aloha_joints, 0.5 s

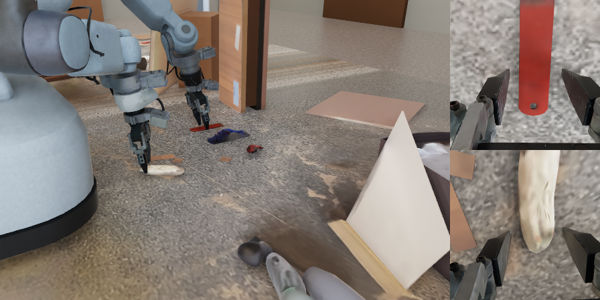R joints -72 74 -18 96 84 -6 72, 209 -44 27, 14 -1 -99, -53 -84 -6, 51. L joints 8 -64 75 -62 -119 22 -35, 498 161 15, 22 -1 -98, -4 -100 0, 51. Camera -177 -990 507, 51 76 -40, 83 -55 0
[0.142, -1.110, 1.315, -1.080, -2.072, 0.380, -0.610, 0.50, -1.263, 1.300, -0.316, 1.682, 1.461, -0.101, 1.257, 0.51]

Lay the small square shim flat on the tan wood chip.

[0.038, -0.843, 1.341, -1.483, -1.931, 0.331, -0.618, 0.79, -1.107, 1.231, -0.343, 1.691, 1.542, -0.394, 1.259, 0.51]
